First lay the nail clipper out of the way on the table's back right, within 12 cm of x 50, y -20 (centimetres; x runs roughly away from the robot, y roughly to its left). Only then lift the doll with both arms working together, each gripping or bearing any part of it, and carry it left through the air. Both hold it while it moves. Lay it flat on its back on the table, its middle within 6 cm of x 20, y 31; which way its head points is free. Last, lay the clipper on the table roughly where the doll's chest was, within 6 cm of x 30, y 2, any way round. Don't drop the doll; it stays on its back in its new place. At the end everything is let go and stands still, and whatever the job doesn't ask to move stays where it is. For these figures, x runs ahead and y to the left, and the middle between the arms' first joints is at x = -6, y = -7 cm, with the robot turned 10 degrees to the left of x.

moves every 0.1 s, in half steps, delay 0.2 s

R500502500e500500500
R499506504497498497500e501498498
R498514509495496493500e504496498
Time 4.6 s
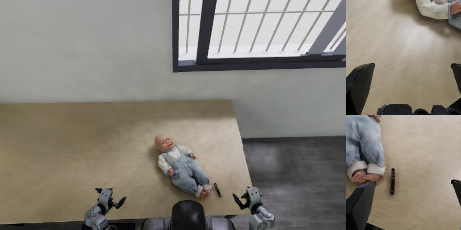C555 R579757316472560575594503533081e579754255 L427761317542559569588493452082e438749254

R496522512495494491500e505492497
R493528515493492489500e505492494
R488534518493488487500e507488495
R484538520493488487500e508486496
R481542520493488487500e508484494
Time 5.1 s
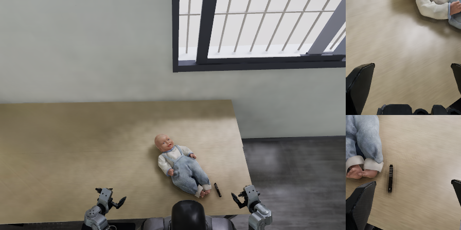C555 R578763319474566570593497537081e580752254 L427761317542559569588493452082e438749254

R475544521493488489500e509484495
R471548520495490493500e509484495
R468550518497492495500e508484494
R466550513e508482494
R465548508497498500500e508482494
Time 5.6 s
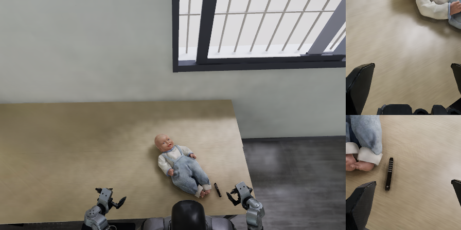C555 R574773322475572565590493543081e582749253 L427761317542559569588493452082e438749254

R466546503496502505500e507484495
R468544498496506505500e505484497
R472544493495510506500e507486495
R478540490493512505500e505486497
R482536488493514505500e504488498
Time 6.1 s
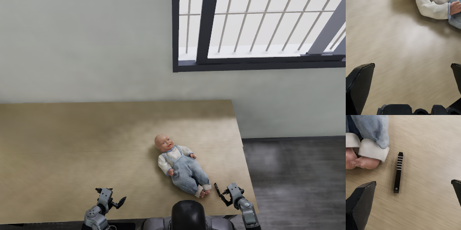C555 R567786321477575562592496539081e583745251 L427761317542559569588493452082e438749254

R486532486493514505500e504488498
R489526486495512503500e503490497
R493518489496510502500e503492500
R495510493499506502500e501496498
R497502497e502498501
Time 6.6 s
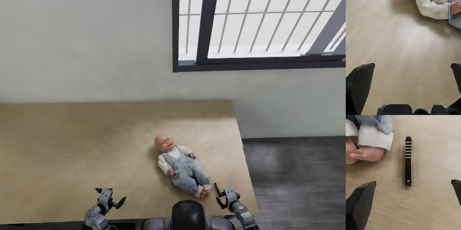C555 R565792318481577560595499531081e584743251 L427761317542559569588493452082e438749254

hold
R497496503
R499496504
R499496502
hold
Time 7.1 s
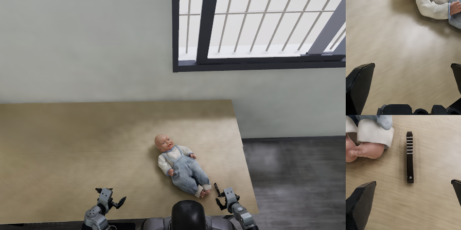C555 R565793318481578560595500530081e584743250 L427761317542559569588493452082e438749254

R500496503
R500496503
hold
hold
hold
hold
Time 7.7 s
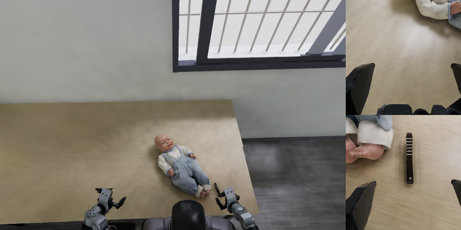C555 R565792318481577561595500530081e584743251 L427761317542559569588493452082e438749254

R497510507500500500468
R494520513500500500468
R494532513497500500482
R499528504
R497528503
R496530505
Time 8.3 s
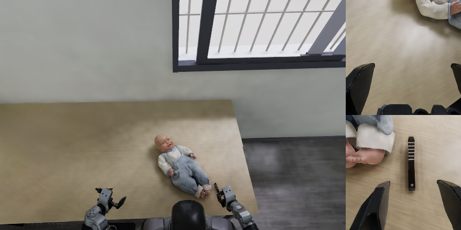C555 R564795320480577560595500531050e584746253 L427761317542559569588493452082e438749254

R496532512498498499500
R497536507
R497538503
R497530500
R497528500
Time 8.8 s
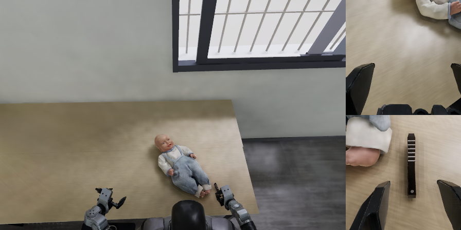C555 R563801323481578560595500531050e583749256 L427761317542559569588493452082e438749254

R497528500
R497522500500500500460
R496512499500500500460
R496506499500500500464
R496504499500498500483
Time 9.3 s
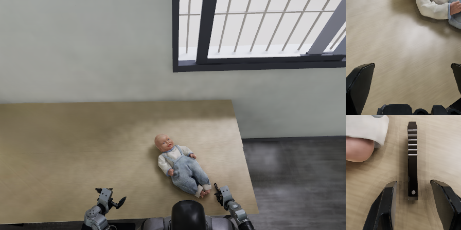C555 R563806323481578560595500531017e582751257 L427761317542559569588493452082e438749254

R496504499499498502487
R498504499499500502487
R498504499497500500487
R500490497
R498478499
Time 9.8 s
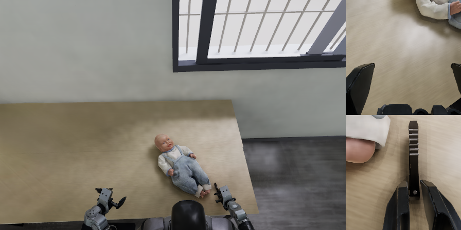C555 R563806323480578560595500531014e582751257 L427761317542559569588493452082e438749254

R500468500
R501470508
R502470507
R502468507
R501460508
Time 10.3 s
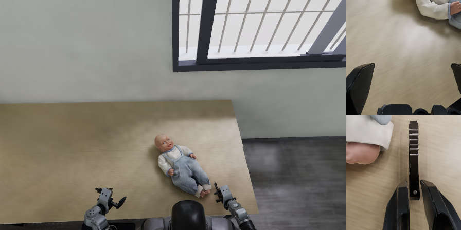C555 R563802323480579558595501531014e583750257 L427761317542559569588493452082e438749254

R501460508
R502460507
R502460507
R502472507
R501472506
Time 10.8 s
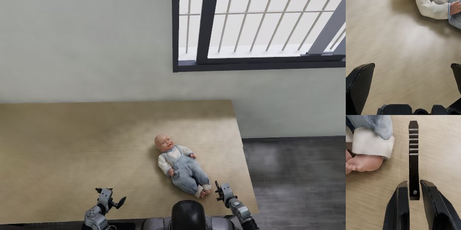C555 R563795323480579559595500531014e584748258 L427761317542559569588493452082e438749254

R502466507
R501460508
R501458508
R501460508
R501460508
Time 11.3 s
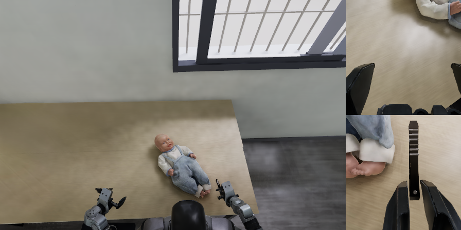C555 R563788324480579558595501531014e586745259 L427761317542559569588493452082e438749254

R501464508
R502462507
R502462507
R502460507
R501460508
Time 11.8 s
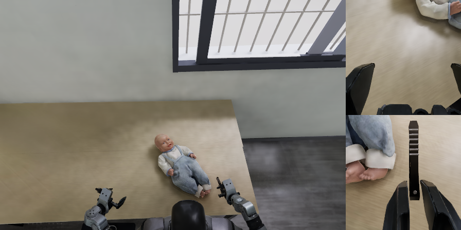C555 R563782325480579558595500531014e587743261 L427761317542559569588493452082e438749254

R502468507
R501478506e506482502
R503488505e504486498
R502492507
R504492508
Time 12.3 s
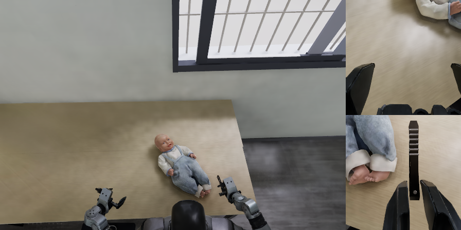C555 R563777325480579558595500532014e589740262 L427761317542559569588493452082e438749254

R503494505
R503494505
R502496504
R503496503
R502496501
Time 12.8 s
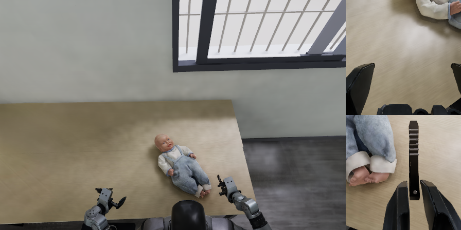C555 R563776326480578559595500531014e589739262 L427761317542559569588493452082e438749254

R502498501
hold
hold
R500500513500502500490
R501500524
R500504528500504500490
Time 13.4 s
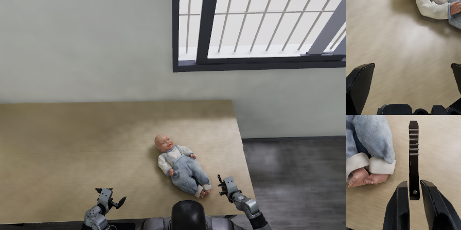C555 R563775328481578560595500531014e589739264 L427761317542559569588493452082e438749254

R501508524497506500490
R501506527497506500490
R501506527497506500490
R503506528497506500490
R503506528497506500490
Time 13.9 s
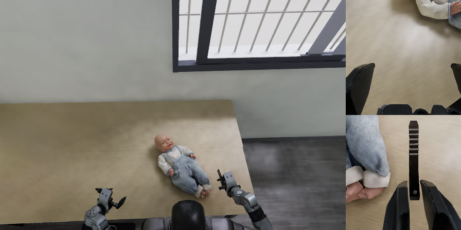C555 R563775334483577561596499528014e590739270 L427761317542559569588493452082e438749254

R502506530497506500490
R502506530497506500490
R502506530497506500490
R502506520
R500506518499504502490
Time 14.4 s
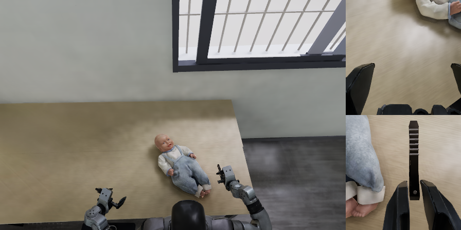C555 R564775341486577562597499524014e590740277 L427761317542559569588493452082e438749254

R501506524
R502502533500504500490
R503504534498506499490
R500504531497506500490
R503504531497506500490
